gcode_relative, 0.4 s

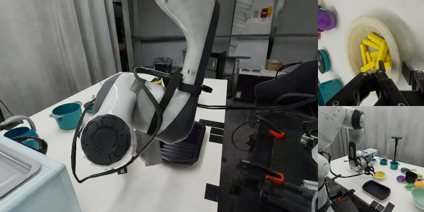R 549 227 39, 56 -49 -67, -51 44 -74, 33. Camera 184 506 416, 53 -72 -45, -82 -58 -3

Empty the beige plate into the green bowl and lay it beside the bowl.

G91 G1 X7.0 Y-6.5 Z-7.8 A-0.2 B0.0 C0.0 S13.1
